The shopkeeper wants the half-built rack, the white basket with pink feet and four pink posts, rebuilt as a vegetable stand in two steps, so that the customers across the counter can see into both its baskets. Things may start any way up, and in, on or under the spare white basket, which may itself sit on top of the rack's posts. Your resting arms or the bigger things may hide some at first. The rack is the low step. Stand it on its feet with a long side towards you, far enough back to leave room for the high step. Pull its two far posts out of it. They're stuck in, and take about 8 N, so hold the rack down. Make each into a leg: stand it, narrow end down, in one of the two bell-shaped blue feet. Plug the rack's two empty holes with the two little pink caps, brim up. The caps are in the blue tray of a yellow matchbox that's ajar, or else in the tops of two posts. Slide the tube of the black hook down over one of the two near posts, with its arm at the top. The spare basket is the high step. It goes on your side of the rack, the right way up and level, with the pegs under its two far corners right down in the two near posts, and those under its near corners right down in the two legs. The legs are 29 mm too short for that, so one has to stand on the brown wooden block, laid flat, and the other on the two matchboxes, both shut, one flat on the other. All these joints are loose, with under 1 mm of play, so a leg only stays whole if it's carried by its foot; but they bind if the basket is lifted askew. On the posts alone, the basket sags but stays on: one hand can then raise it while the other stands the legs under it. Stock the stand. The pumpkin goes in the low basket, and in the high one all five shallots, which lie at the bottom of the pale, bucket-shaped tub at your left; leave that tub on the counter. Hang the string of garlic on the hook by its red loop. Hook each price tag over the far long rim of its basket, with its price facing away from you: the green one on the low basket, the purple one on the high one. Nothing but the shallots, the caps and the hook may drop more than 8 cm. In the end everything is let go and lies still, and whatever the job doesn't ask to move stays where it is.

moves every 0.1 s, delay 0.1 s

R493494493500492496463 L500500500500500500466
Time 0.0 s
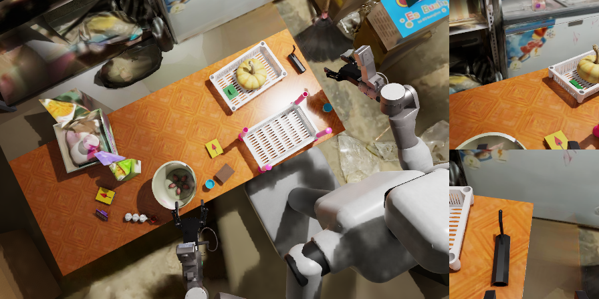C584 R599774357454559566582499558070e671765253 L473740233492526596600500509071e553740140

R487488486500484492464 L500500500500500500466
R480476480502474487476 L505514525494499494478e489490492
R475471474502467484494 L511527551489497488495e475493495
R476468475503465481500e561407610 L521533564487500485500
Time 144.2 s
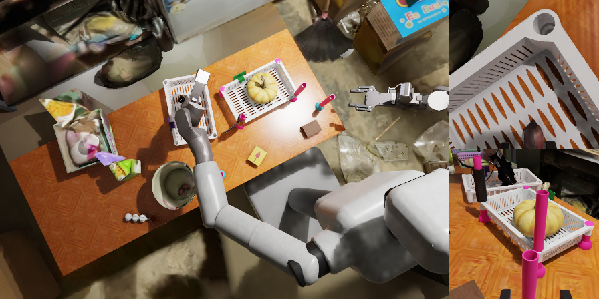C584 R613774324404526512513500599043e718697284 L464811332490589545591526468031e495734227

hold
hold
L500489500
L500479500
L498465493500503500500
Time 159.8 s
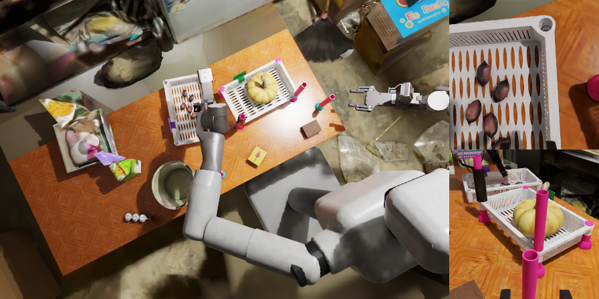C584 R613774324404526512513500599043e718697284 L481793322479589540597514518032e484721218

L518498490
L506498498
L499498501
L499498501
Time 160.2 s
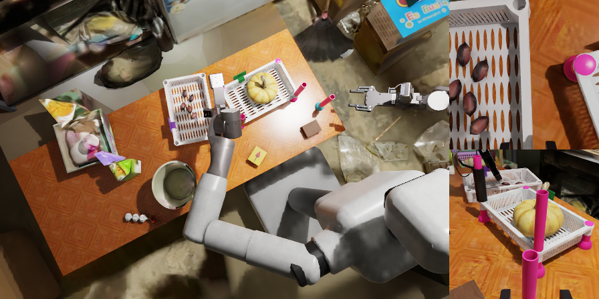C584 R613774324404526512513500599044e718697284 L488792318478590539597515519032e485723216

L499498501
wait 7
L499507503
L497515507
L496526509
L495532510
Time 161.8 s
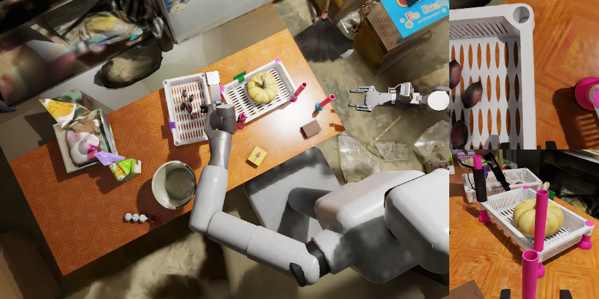C584 R613774324404526512513500599044e718697284 L484805325478589540597515520032e488726222

L499509500500500500469
L501505499500500500469
L501503498499500500482
L501502498499500500490e499496502
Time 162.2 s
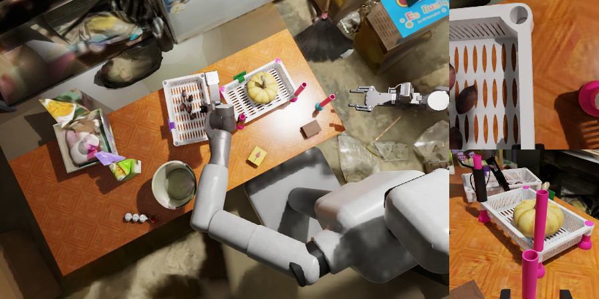C584 R613774324404526512513500599044e718697284 L483807326478589540597515520011e489727223

L501502498499500500489e499496502
L500503498499501501489
L500503498
L501502498
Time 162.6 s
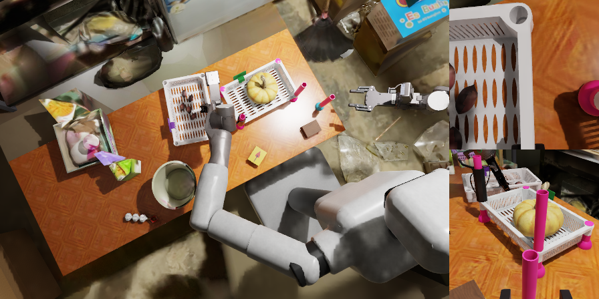C584 R613774324404526512513500599044e718697284 L484807326478589540597515519012e489726224

L501502498
L501502498
L501502498
L501502498
L501502498
L500502499
L500502499
L501489498
L502476498500501499490
L505459500501506498490
L508450500501510498490
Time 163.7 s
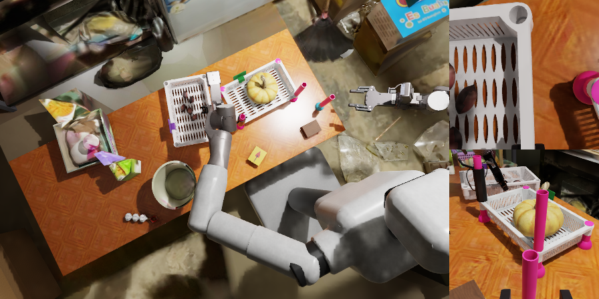C584 R613774324404526512513500599044e718697284 L485803323480590538598514516012e487723222

L511445499501512498490
L513443499501514497490
L513442499501514497490
L511442498501513498490e490464493
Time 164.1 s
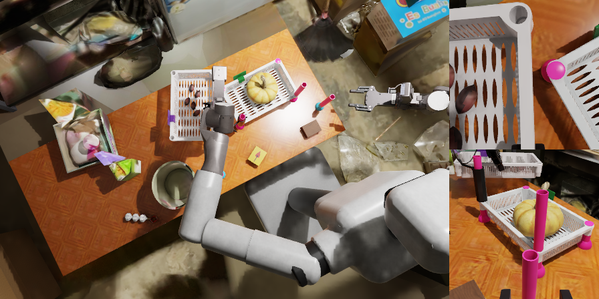C584 R613774324404526512513500599044e718697284 L491783321492592539600510498012e482714218

L512443498501514498490e491455495
L509443497500514499490
L511444495500514498490
L513444495500515498490
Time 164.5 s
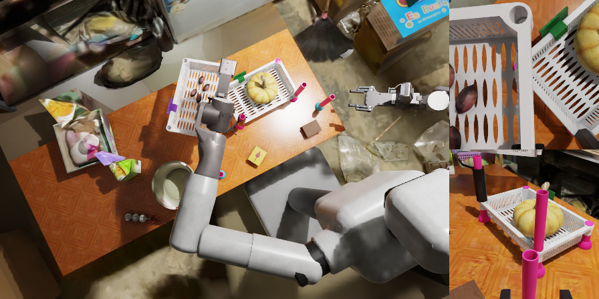C584 R613774324404526512513500599044e718697284 L498762318506593538597504477012e480698215

L520450492500516498490e503457494
L526454490500516498490
L535466485500518497490
L542476483500518497490
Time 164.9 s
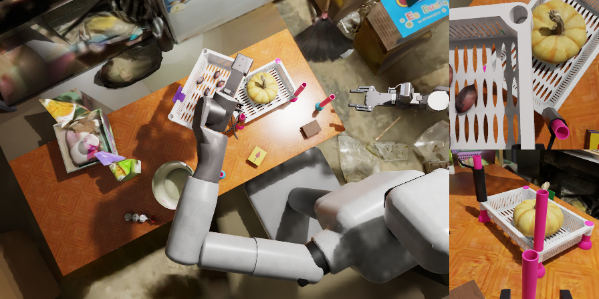C584 R613774324404526512513500599044e718697284 L508744313519593533589498454012e480682213

L545490479499517497490
L547498479499516497490e503488497
L548504478499515497490e503490500
L547506479500515498490
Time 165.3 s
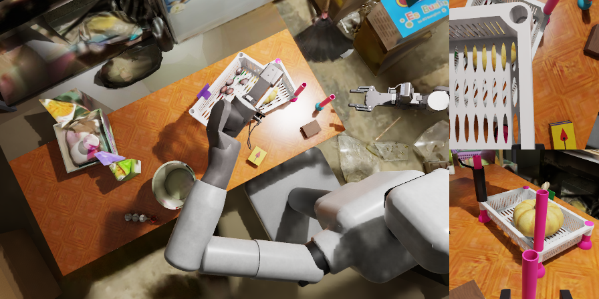C584 R613774324404526512513500599044e718697284 L527741304531592525576492435012e481677212

L547507479500515497490
L549507478499516497490
L550506478499516497490
L550506478499515497490
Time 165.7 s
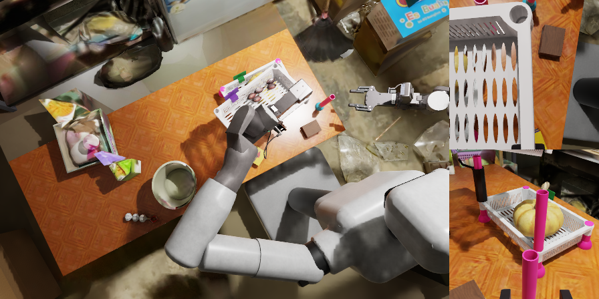C584 R613774324404526512513500599044e718697284 L546745295539591516560488421012e482677214

L539505483500512497490
L530503488500510498490
L516500495500505499490e504494507
L507498499e503494502
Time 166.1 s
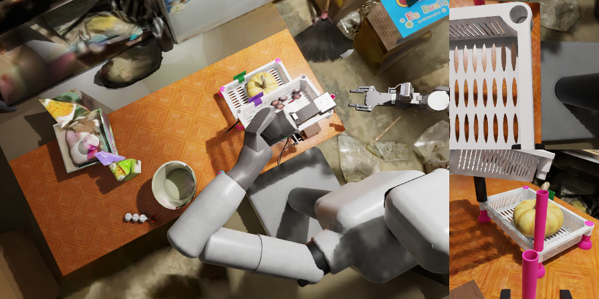C584 R613774324404526512513500599044e718697284 L560747288544589508547484413012e483677219

L499499502
L500499502
L501498502
L501498502
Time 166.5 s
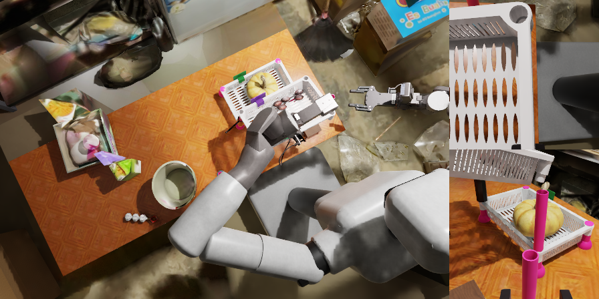C584 R613774324404526512513500599044e718697284 L561747288544589507546484413012e483676219

L501498502
L501498502
L501498502
L500498502
L500499502
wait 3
L501505501
L501511501500500501490
L501511499
L501509498
L501508498e502495501
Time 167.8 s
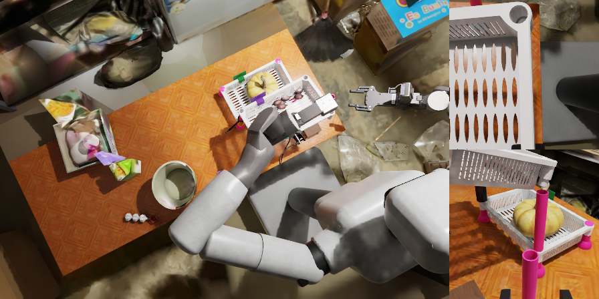C584 R613774324404526512513500599044e718697284 L561750289544590508546486413012e484676220

L500508498e503493501
L498505499
L498502501
L498501503
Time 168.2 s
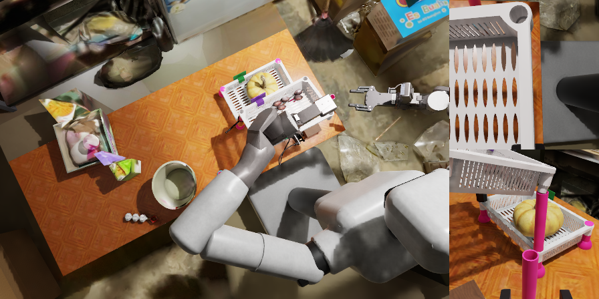C584 R613774324404526512513500599044e718697284 L561752289544590508546485412012e484675221

L498501503
L499505501502500501490
L499508499504499502490
L500509496504500503490e499498495
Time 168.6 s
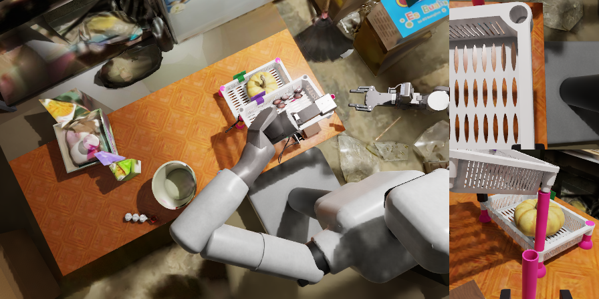C584 R613774324404526512513500599044e718697284 L561753290543590510546488412012e484675221

L501509495503500503490e500496496
L500508495503500503490
L500508495503500502490
L500507496503500501490
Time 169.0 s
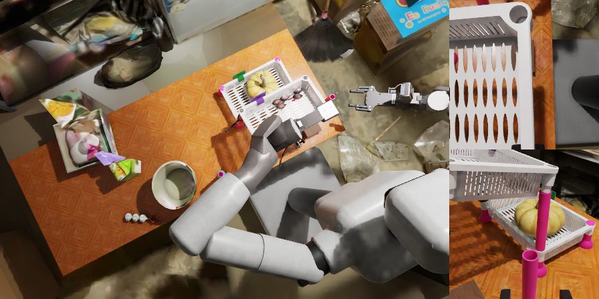C584 R613774324404526512513500599044e718697284 L562756289540591516547495412012e484675220

L500506496502500501490
L500506497501500501490
L500506497501500501490
L500505497
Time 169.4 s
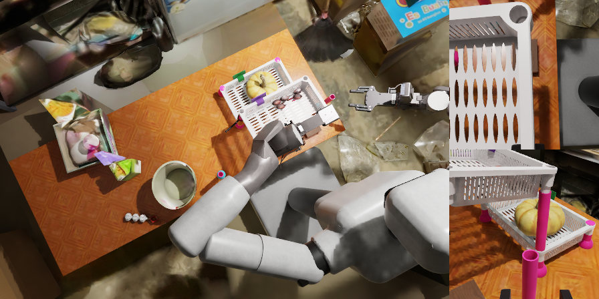C584 R613774324404526512513500599044e718697284 L562757289538590519547499412012e483676219

L499505498e501496500
L499505498501500501490e501496500
L499504499
L500504498
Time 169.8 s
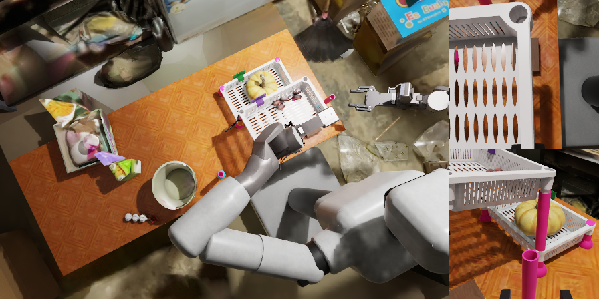C584 R613774324404526512513500599044e718697284 L562759288538590520547500411012e483675219

L500505498501500501490
L500505498
L500505498
L499506498501500501490
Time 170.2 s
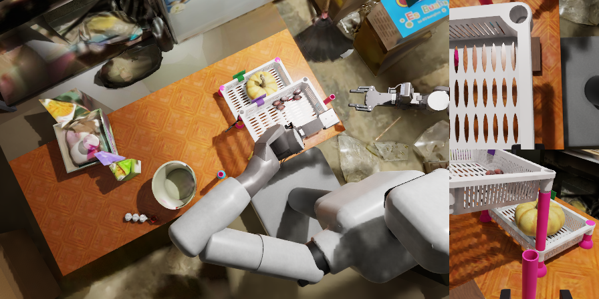C584 R613774324404526512513500599044e718697284 L562760288537591521546502411012e483676219

L499505498
L500503498
L500502498
L499502498
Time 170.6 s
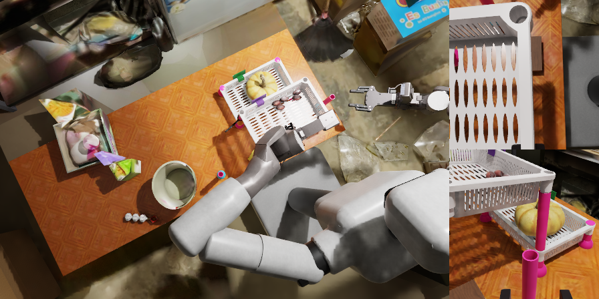C584 R613774324404526512513500599044e718697284 L562761288536591522546503411012e483676219

L499502498
L499502498
L500502498
L500502499
L499501499
L499501499
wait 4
R497516501499496487500
R495532503498491475500
R493541506500494484500
R493554505501498496500
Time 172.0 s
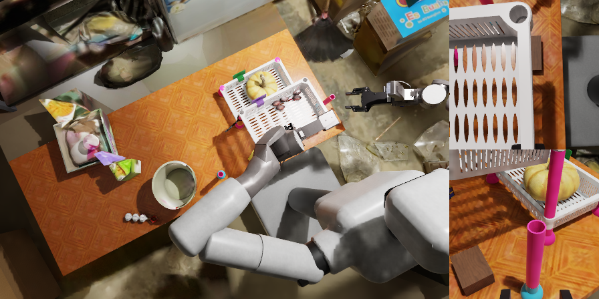C584 R612784325411546506506500600044e717698285 L562761288536591522546503411012e483676219

R499542497
R501517496
hold
hold
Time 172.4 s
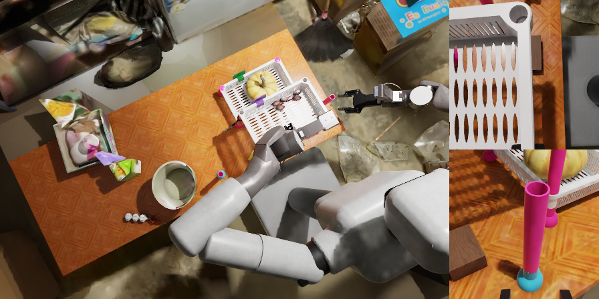C584 R611796325412548504505500600044e712704293 L562762288536591522546503411012e483676219

hold
R493506500
R485511500
R477516499
R473520499
R474519499
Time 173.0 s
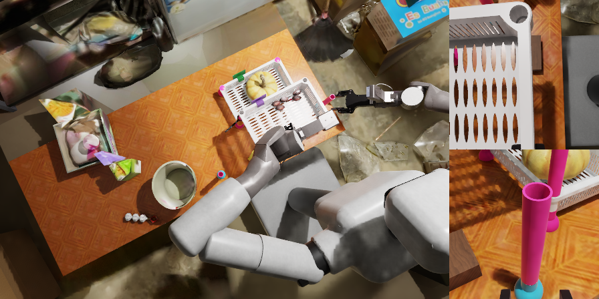C584 R604801326412548505505500600044e708708296 L562762288536591522546503411012e483676219

R478517499
R485512500
R490509499
R496505500500500499460
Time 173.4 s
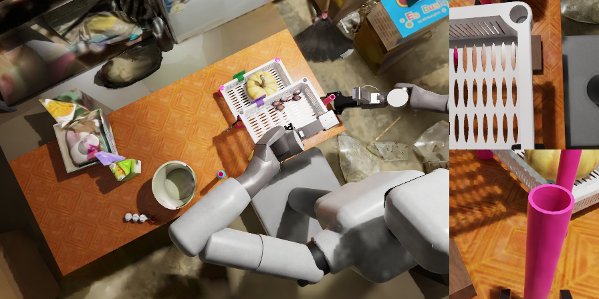C584 R596806326412548504505500600044e702714301 L562762288536591522546503411012e483676219

R499502500500500499460
R500500500500500500470
R500500500500500500480
R500500500500500500480
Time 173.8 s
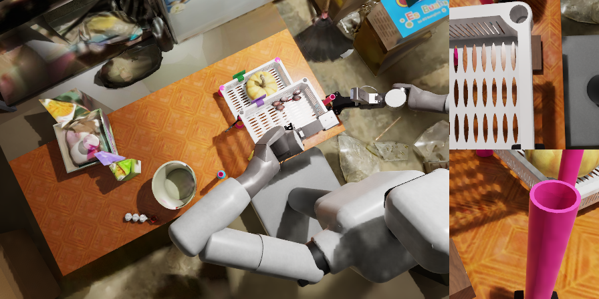C584 R596807326413548504505500600020e702714301 L562762288536591522546503411012e483676219

R500500500500500500480
R505491488499494496490
R511483475497488492490
R515478467497484490490
R517479462496481488490
R507481464496483490490
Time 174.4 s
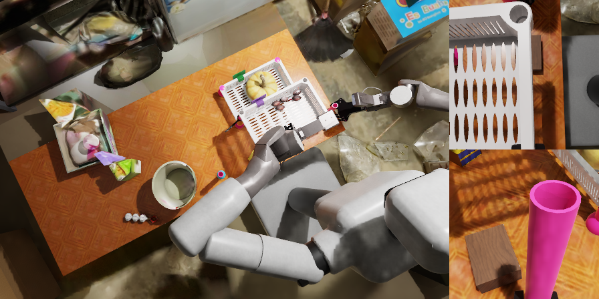C584 R601803313421559484485507599020e706708299 L562762288536591522546503411012e483676219

R496484469498486492490
R485492478499492496490
R477497489
R485500495
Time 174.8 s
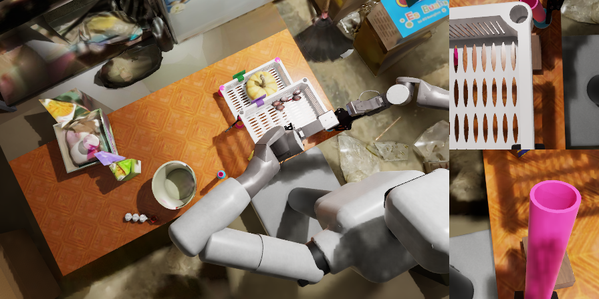C584 R599799302431566470471512595020e706706299 L562762288536591522546503411012e483676219

R495499497
hold
hold
R497498499501500497490
R494496498502499493490
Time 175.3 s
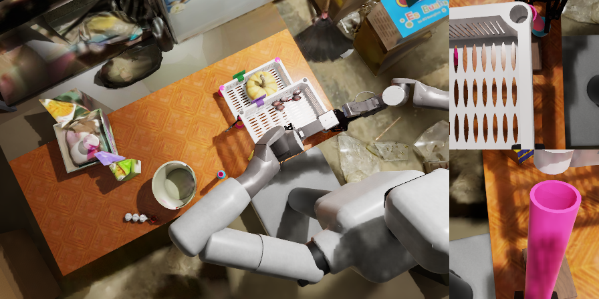C584 R597799301432567470471512595020e705707301 L562762288536591522546503411012e483676219

R492493499502498496490
R492493500
R491498498499501506490
R487498496497501510490
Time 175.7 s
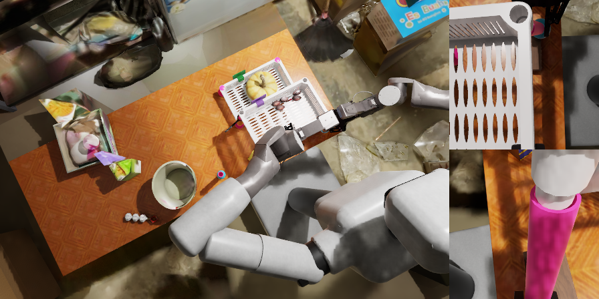C584 R594797300434569470470512595020e703707302 L562762288536591522546503411012e483676219

R494503496497501506490
R495503497498501505490
R494502497498501506490
R494502497498501506490
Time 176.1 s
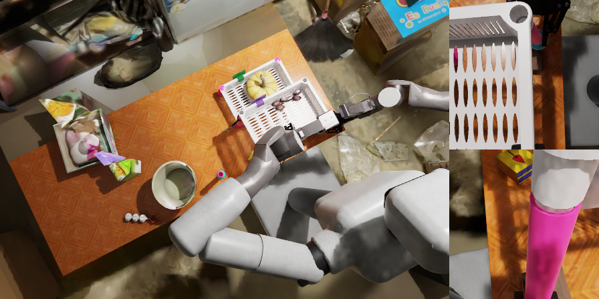C584 R590797299426560469470511595020e702709302 L562762288536591522546503411012e483676219

R495502498498501505490
R497502498498500504490
R497501498498500503490
R497500498499501503490
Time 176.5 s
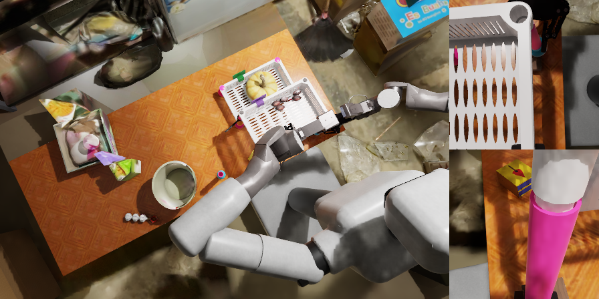C584 R588797298422554469470511595020e701711303 L562762288536591522546503411012e483676219

R497499499499501503490
hold
hold
hold
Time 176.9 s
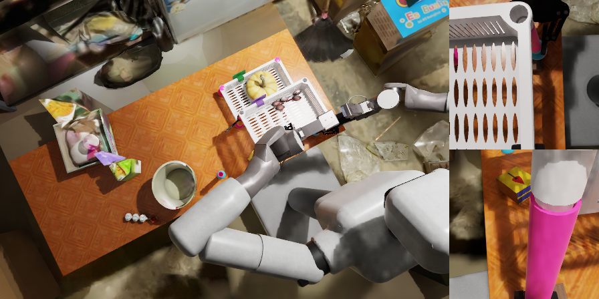C584 R587796298420551469470511595020e701712303 L562762288536591522546503411012e483676219

hold
R500497500
R500493500
R500494501
R500496501
R500498501 L500500500500500500523
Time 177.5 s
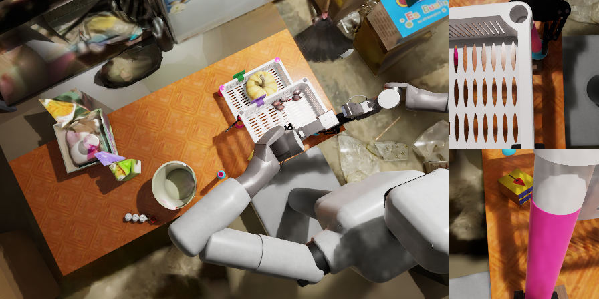C584 R587795298420551468470512595020e701711303 L562762288536591522546503411012e483676219

R500498501 L500500500500500500523
R500498501 L501500500500500500518
R500498501
R499498501
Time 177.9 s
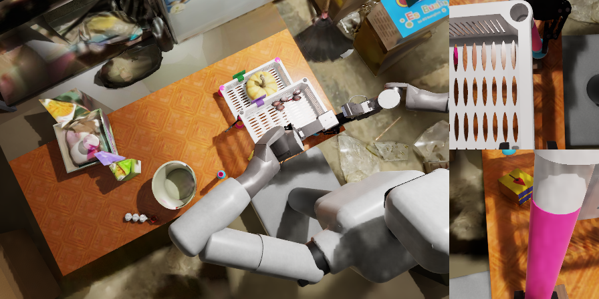C584 R587795298420551468470512595020e702711303 L562762288536591522547503412033e483676219

R499498501
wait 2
L497490498
L494481496
L480473491503500495500
L468471485505500491500
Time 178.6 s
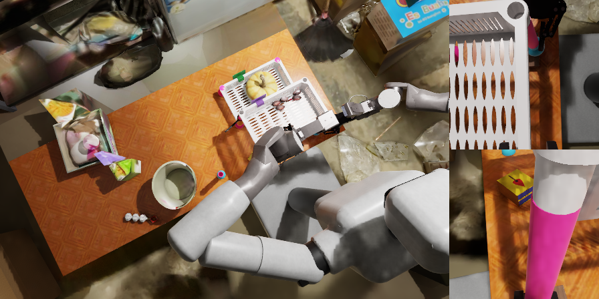C584 R587795298420551469470512595020e702711303 L560757286537590521546502411033e482676213

L453482478507497486500
L447493472509496483500
L445502466507492483511e517560400
L448505465507490485511
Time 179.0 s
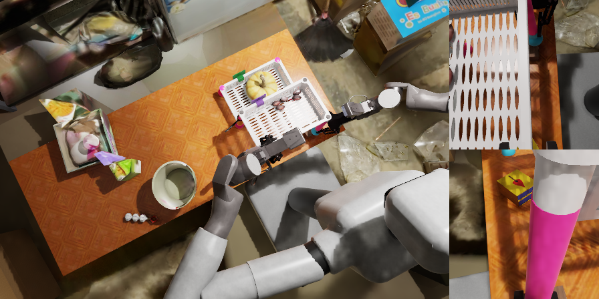C584 R587794298420551469470512595020e702711303 L541751276553579531548503412035e481688179

L448510463507487488507
L449513461506486490500
L452517459505485491500
L452519460505484492500e544498458
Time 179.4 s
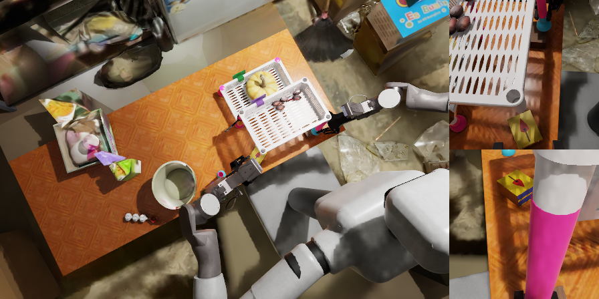C584 R587794298420551469470512595020e702711303 L521755261559566547561503421044e497705150

L454527462505483492500e535483469
L454537462504481494500
L462548469503480494500
L469555476503479494500e501482498
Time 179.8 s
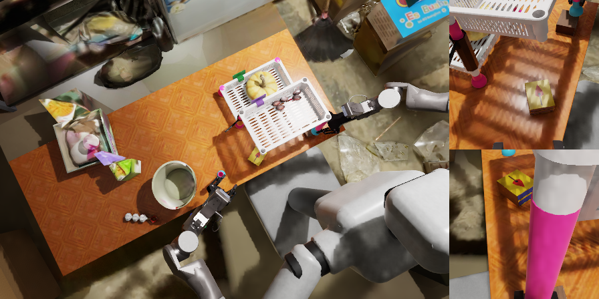C584 R587794298420551469470512595020e702711303 L502766248550555567579503438044e510703138

L479561484503480495500e484479509
L488569486500481496500
L496556491500486496500
L499541495500490497500e463490532
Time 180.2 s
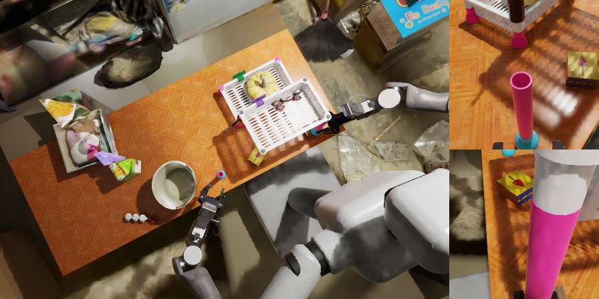C584 R587794298420551469470512595020e702711303 L493789243531549582593501464044e506700140

L499520499500495499500e469486527
L509513493497502499500
L502504496
hold
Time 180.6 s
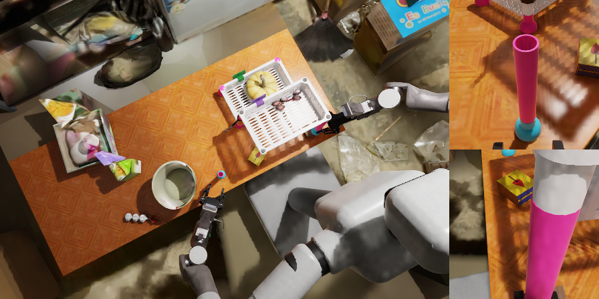C584 R587794298420551469470512595020e702711303 L492796242526548584595500470044e498697147

hold
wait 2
L502505507
L505510514
L510516520
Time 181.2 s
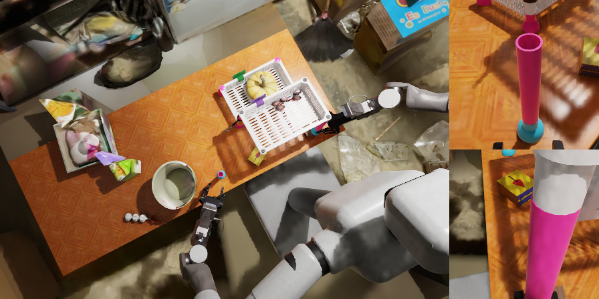C584 R587794298420551469470512595020e702711303 L492798244525548584596501471044e495698151

L513521523
L513520521
L512518518
L507513512
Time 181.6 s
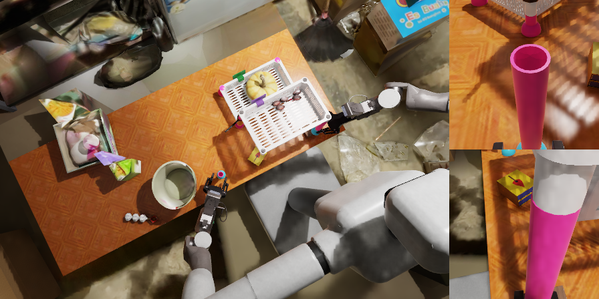C584 R587794298420551469470512595020e702711303 L495804254526548584596501470044e485699166

L506509507
L502505503500500499460
L502502500500500499460e502504496
L501502498499500500470e503503492
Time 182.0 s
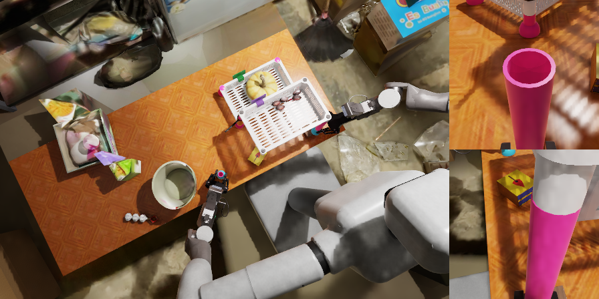C584 R587794298420551469470512595020e702711303 L497807257527547584595500470025e482701172

L500501497499499500480
L501501498499500500480
L501501499500500500480
hold
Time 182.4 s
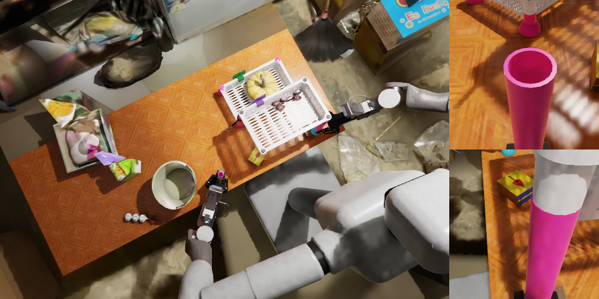C584 R587794298420551469470512595020e702711303 L497807257526548584595500470020e483701171

hold
hold
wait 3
L509487500496508500490
L518474501493515501490
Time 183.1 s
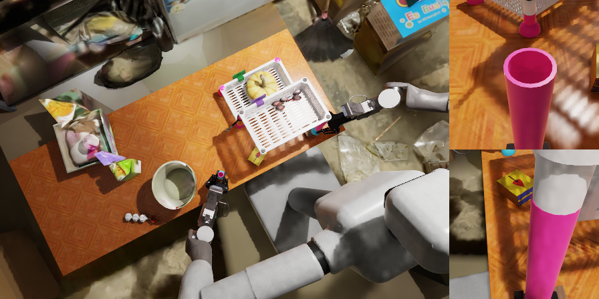C584 R587794298420551469470512595020e702711303 L498807256529549582595499467020e483701170

L521464508494519501490
L526463512494522501490
L530474513494524502490
L533485513494525502490
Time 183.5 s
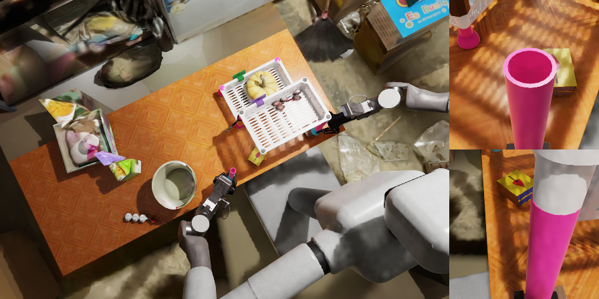C584 R587794298420551469470512595020e702711303 L509798256550560562581494441020e487697162

L537498516494521501490
L539506519495517501490
L535506518498510500490
L527501518500504499490
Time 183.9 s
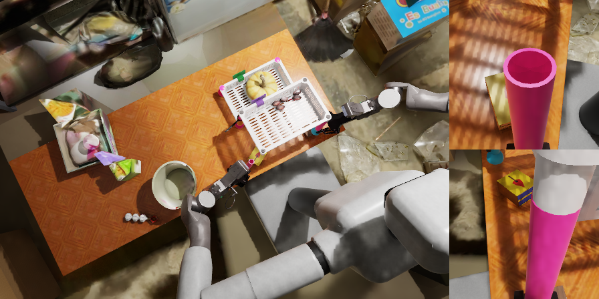C584 R587794298420551469470512595020e702711303 L523798261563566541562489423020e482700172

L515500510e499508505
L506498504e501506498
L502498500
hold
